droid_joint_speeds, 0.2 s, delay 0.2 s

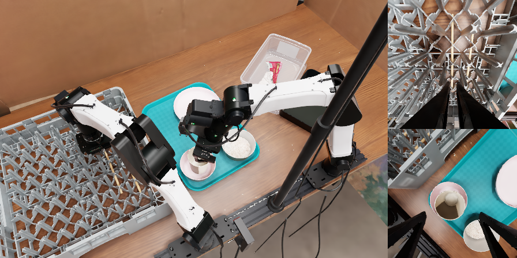R joints 61 111 96 -59 2 13, 223 131 142, 18 23 -95, 75 -67 -2, 89. L joints 24 119 105 -77 0 23, 367 407 118, -2 -1 -100, -1 -100 1, 13. Camera -155 363 941, 47 -25 -84, -47 -88 0

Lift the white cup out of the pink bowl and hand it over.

[0.02, -0.01, -0.03, 0.06, 0.02, 0.00, 0.04, 0.02, -0.01, 0.02, -0.01, 0.03, 0.02, 0.86]
